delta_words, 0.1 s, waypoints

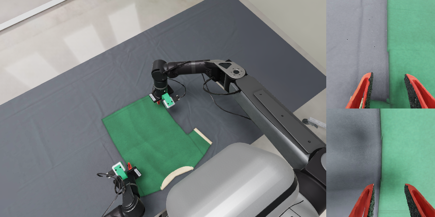R -8 875 350, 3 98 -19, -84 -8 -53, 33. L -169 886 25, -29 76 58, 84 -9 54, 35. Camera 926, 0 94 33, 100 0 0

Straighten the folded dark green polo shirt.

R right 1 down 2 cw 1 tipleft 1 close 1 L right 1 down 1 away 6 tipright 1 open 1
